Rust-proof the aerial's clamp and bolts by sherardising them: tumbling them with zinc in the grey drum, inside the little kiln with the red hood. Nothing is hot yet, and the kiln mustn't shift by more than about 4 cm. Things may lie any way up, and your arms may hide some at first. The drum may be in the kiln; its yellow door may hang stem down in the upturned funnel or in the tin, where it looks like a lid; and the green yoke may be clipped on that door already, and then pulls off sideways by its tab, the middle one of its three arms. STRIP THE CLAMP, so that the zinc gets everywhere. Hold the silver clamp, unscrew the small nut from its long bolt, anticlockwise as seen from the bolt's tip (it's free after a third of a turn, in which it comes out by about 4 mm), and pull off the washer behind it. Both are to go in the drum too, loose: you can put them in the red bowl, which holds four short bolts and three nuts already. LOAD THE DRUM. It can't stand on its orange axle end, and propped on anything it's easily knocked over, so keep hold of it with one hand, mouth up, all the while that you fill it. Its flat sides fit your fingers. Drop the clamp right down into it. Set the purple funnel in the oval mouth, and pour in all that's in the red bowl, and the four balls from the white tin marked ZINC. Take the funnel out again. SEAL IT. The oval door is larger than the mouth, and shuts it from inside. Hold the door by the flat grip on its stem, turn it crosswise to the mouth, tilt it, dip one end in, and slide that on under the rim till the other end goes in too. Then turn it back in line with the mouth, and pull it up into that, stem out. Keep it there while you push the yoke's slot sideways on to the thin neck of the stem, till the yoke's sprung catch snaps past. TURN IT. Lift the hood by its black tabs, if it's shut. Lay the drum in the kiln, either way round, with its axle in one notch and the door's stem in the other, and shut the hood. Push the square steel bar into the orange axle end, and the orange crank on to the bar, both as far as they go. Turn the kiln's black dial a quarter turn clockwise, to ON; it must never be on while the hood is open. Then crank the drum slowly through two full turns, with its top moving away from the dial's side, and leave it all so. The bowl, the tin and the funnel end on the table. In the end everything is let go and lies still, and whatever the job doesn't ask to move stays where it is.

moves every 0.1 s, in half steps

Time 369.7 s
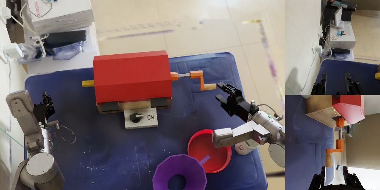C569 R555726344450545574495413549038e630640255 L425712332471543585595500532041e422699201

R500512496
R501514494
R501514494
R498510496
hold
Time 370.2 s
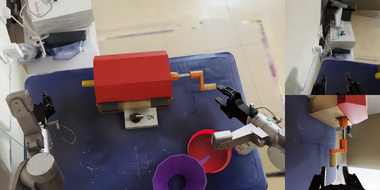C569 R555729343450545575495413549038e629641256 L425712332471543585595500532041e422699201

hold
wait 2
R495504508
R490508515498502500500
R485514525
R483516528
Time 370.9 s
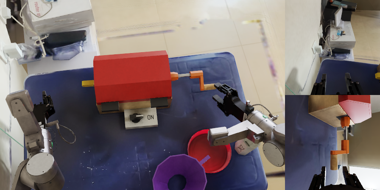C569 R554731346451546575495413550038e627643259 L425712332471543585595500532041e422699201

R485514525
R490508515
R491506513
R490504515
R489504513
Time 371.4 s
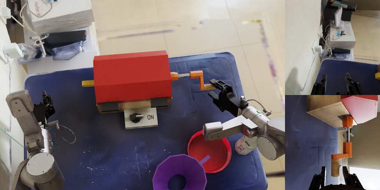C569 R551734350451546575495413550038e623645263 L425712332471543585595500532041e422699201

R491504513
R491504513
R491502513
R493502509
R496500504500500500470
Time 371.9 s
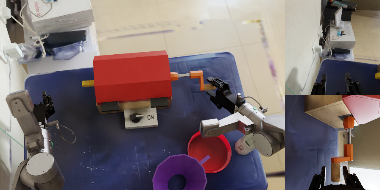C569 R550736353451546575495413550032e622646266 L425712332471543585595500532041e422699201

R498498502500500500470
R498496502500500502481
R498496500500500502491
R498496502500500500491
R498498502500500500491
hold
R498496500
R498496500
R498496502
R498496502
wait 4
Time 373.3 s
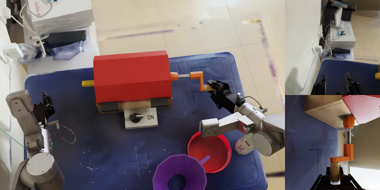C569 R550736353452546575495414550017e621646266 L425712332471543585595500532041e422699201

hold
hold
hold
hold
R498496496
R497490494
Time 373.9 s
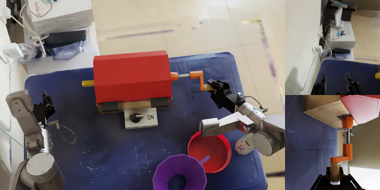C569 R550735353452546575496414550017e622645265 L425712332471543585595500532041e422699201

R497482492
R497474490
R497472492
R496472496
R496472500
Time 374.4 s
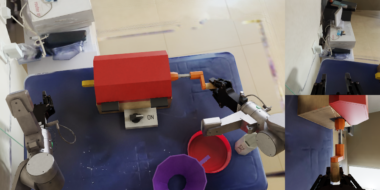C569 R550728351452546575496414550017e625643262 L425712332471543585595500532041e422699201

R496472502
R496474504
R495474508
R495476514
R494476518
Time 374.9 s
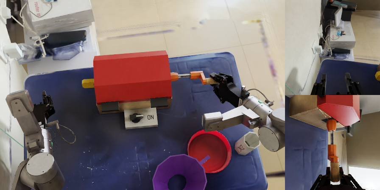C569 R550723353452547574495414551018e626640261 L425712332471543585595500532041e422699201

R494478521
R495480526
R493484527
R493486529
R493492529
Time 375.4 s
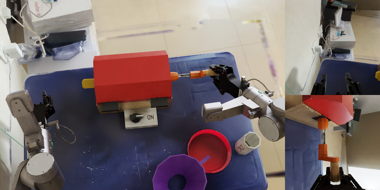C569 R549720359452546574495414550018e625640263 L425712332471543585595500532041e422699201

R493496529
R493502527
R493506527e489514513
R493510525e487516513
R494514521
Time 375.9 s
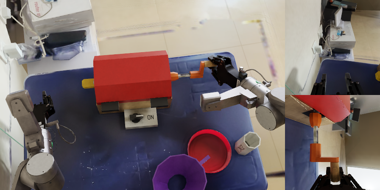C569 R549720366452546575495413550017e622642267 L425712332471543585595500532041e422699201

R494520518
R494522516
R493526513
R493530511
R493532505
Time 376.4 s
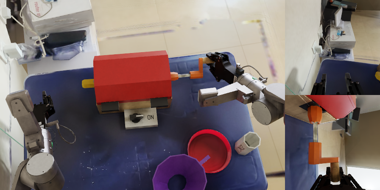C569 R548725371452545575496413549017e618645270 L425712332471543585595500532041e422699201

R494532501
R494534495
R495536493
R495538487
R496538483
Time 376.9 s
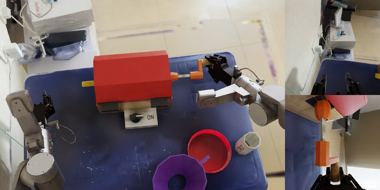C569 R548730372452544576497413548018e615648272 L425712332471543585595500532041e422699201

R496538478
R495540473
R495540469
R495536467
R495530467
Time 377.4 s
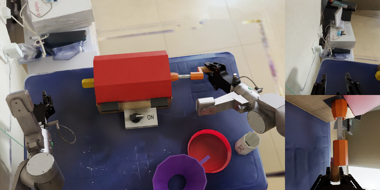C569 R549737368453545576496413549018e615650272 L425712332471543585595500532041e422699201

R493522471
R494516475
R494508483
R494506483
R494504483
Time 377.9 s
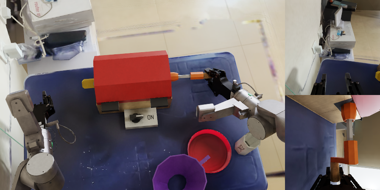C569 R549739364452546575495413550018e616651271 L425712332471543585595500532041e422699201

R494506479
R494504481e507508489
R493504487e505508490
R495502493
R494502495
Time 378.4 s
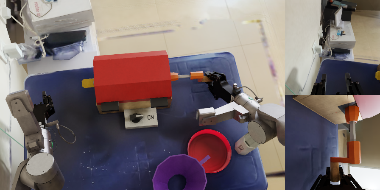C569 R549740362452546575495413550018e617651269 L425712332471543585595500532041e422699201

R492500495
R492500495
R494502497
R494502497
R494500497
R494500497
R494500497
R494500497
R494500497
R494500497
R495500487
R496500476
R497496470
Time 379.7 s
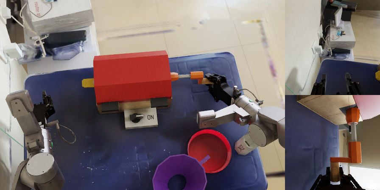C569 R550739359452546575495413550018e618651268 L425712332471543585595500532041e422699201

R497494470
R499490474
R498486476
R498484478
R498482478
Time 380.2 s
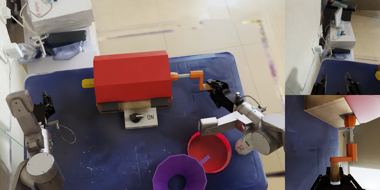C569 R550736353452546575495413550017e622648264 L425712332471543585595500532041e422699201

R500480482
R500478484
R499476488
R501476490
R501478494
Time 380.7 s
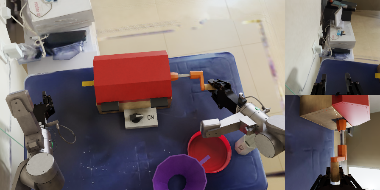C569 R550730351452545575496413550017e625645261 L425712332471543585595500532041e422699201

R500478498
R500476502
R501474506
R501476512
R499476514
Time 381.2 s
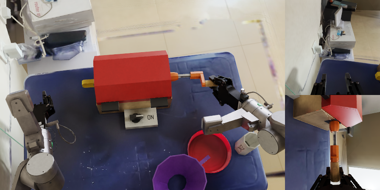C569 R549725352451546574495414550018e627643259 L425712332471543585595500532041e422699201

R500476518
R500476522
R499478526
R499480530
R499484532
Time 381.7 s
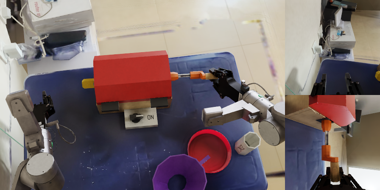C569 R549721356451546574495414551017e626642260 L425712332471543585595500532041e422699201

R497488532e493510507
R497496532e491512509
R497500530
R497506528
R497508526
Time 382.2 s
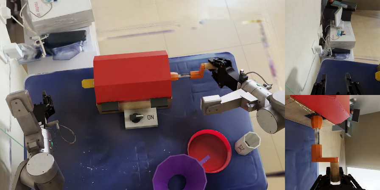C569 R548719364451545575495413550018e624644263 L425712332471543585595500532041e422699201

R498514524
R498518522
R496522518
R496526516
R497528512
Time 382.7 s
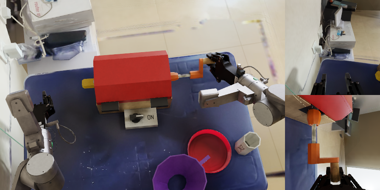C569 R548723370452545575496413549018e620646267 L425712332471543585595500532041e422699201

R497532510
R497534506
R498536502
R498536496
R497538492
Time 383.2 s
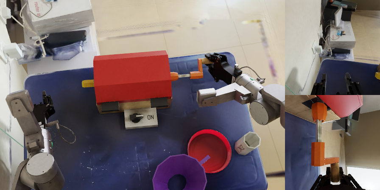C569 R548728372452544576496413549017e617649270 L425712332471543585595500532041e422699201

R497536488
R498536484
R498534482
R498528484
R498526482
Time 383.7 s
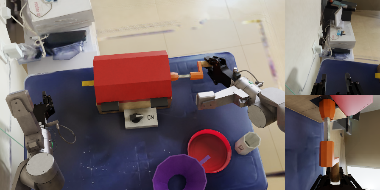C569 R548732371452544576497413548017e616651270 L425712332471543585595500532041e422699201

R496526481
R496530480
R496528480
R496520483
R495514487
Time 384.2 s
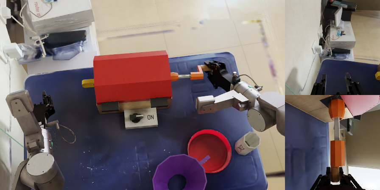C569 R549735369452545576496413549017e616652270 L425712332471543585595500532041e422699201

R495508491
R495508491
R495508491
R495508491
R495508491
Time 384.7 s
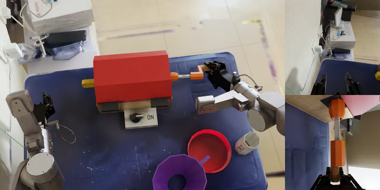C569 R549735369452545576496413549017e616652270 L425712332471543585595500532041e422699201

R495508491
R495508491
R495508491
R496516483
R496522476
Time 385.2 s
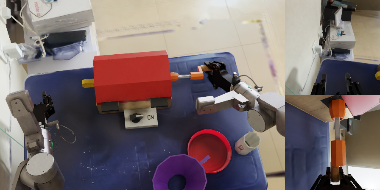C569 R549736369452545576496413549017e616652270 L425712332471543585595500532041e422699201

R497526468
R497522466
R497514468
R497508468
R497504468
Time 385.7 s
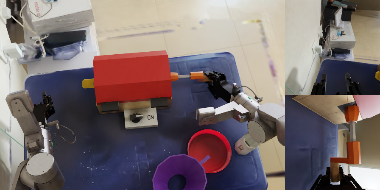C569 R549740361452546575495413550017e618653268 L425712332471543585595500532041e422699201

R497500470
R499496472
R499492472
R499488474
R498486476
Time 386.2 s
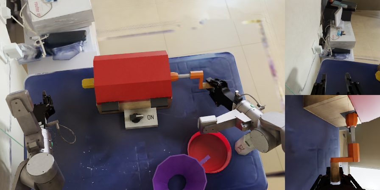C569 R550738355452546575495413550017e621651264 L425712332471543585595500532041e422699201

R500484478
R500482480
R500480482
R500478484
R501476490
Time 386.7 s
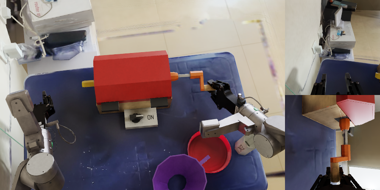C569 R550732351452545575496413550017e625648261 L425712332471543585595500532041e422699201

R501478492
R500478496
R500476498
R500476502
R501474508
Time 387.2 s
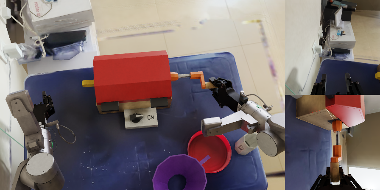C569 R549726351452546574495414550018e627645258 L425712332471543585595500532041e422699201

R501476512
R498476516
R498478518
R500478522e500504496
R499480526e498506500
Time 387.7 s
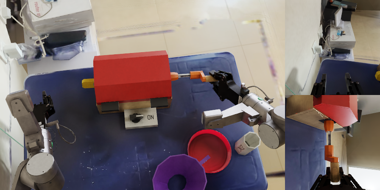C569 R549721355452546574495414550018e627644258 L425712332471543585595500532041e422699201

R499482528
R497490528
R497490530
R497496530
R497500530
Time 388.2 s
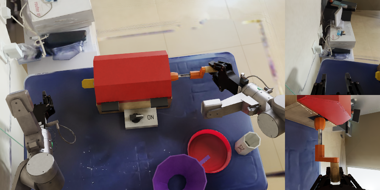C569 R549719361451546575495413550017e625645261 L425712332471543585595500532041e422699201

R497506528
R497510526
R496514524
R496516520
R495514512
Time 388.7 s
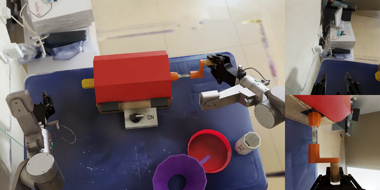C569 R548721367452545575495413549017e622647265 L425712332471543585595500532041e422699201

R495516508
R497516508
R495518506
R496516504
R496518502
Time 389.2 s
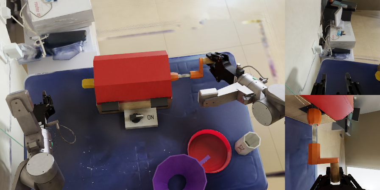C569 R548723370452545575496413549017e620648267 L425712332471543585595500532041e422699201

R496518502
R496516500
R496510496
R496508496
R496508496
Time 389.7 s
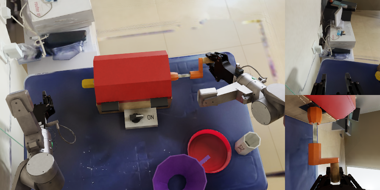C569 R548724371452545575496413549017e619649267 L425712332471543585595500532041e422699201

R496508496
R496508496
R496508496
R496508496
R496508496498498500526
R496508496498498500526
R502508498500500500518
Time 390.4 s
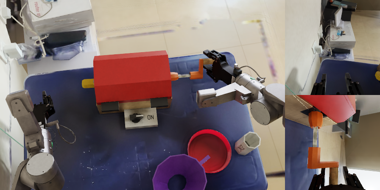C569 R546724370450545574496413549040e619649268 L425712332471543585595500532041e422699201

R508508499
R510508501
R510506501
R510506501
R519500490
R526492478
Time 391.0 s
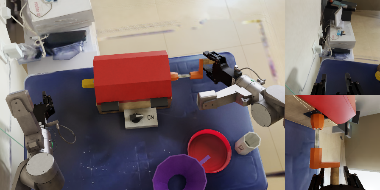C569 R547724368449544574496413549042e620648266 L425712332471543585595500532041e422699201

R533488475
R530488477
R528492481
R524494484
R521496488
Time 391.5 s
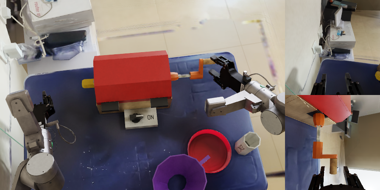C569 R551720362449544574496413549042e625645261 L425712332471543585595500532041e422699201

R519498490
R519500490
R519500490
R519500492
R517502496
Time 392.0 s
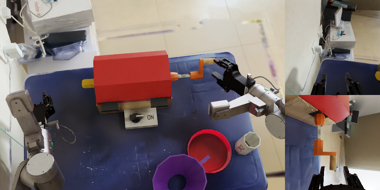C569 R552718360449544574496413549042e627644258 L425712332471543585595500532041e422699201

R514504499
R512506499
R512506501
R512506501
R512506501
R512506501
R512506501
R512506501
R510504501
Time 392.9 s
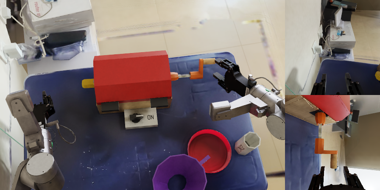C569 R553719359450545574496413549042e627644258 L425712332471543585595500532041e422699201

R506502503
R504502502
hold
hold
hold
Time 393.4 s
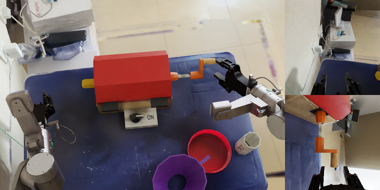C569 R554719360450545574496413549042e627644258 L425712332471543585595500532041e422699201

hold
hold
hold
hold
hold
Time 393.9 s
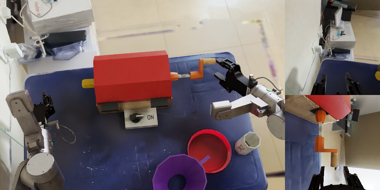C569 R554719360451545575496413549042e627644258 L425712332471543585595500532041e422699201

hold
hold
hold
hold
